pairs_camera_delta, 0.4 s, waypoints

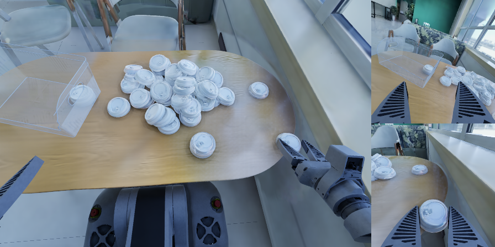R 354 66 571, 3 -44 90, 100 6 -1, 71. L -352 94 347, -5 -65 76, 94 -28 -18, 119. Camera 545, 3 -48 -88

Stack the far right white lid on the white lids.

R: position x=-2 y=-1 z=+0 rotation rx=+0.0 ry=-0.3 rz=+0.1 grip=-16
